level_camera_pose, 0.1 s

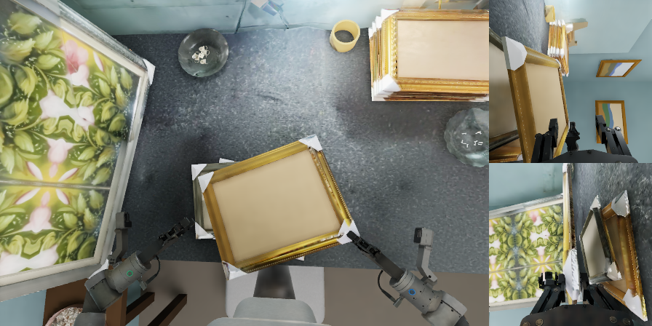R 197 734 -92, -74 13 66, 8 99 -11, 19. L -222 679 -61, 77 10 63, 6 -99 9, 50. Camera 880, -11 99 13, 99 11 0
R549683227426513566508599489019 L445670235577510563506401509050

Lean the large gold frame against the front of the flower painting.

R554681233420512559507599490000 L447673237580508559503400509050
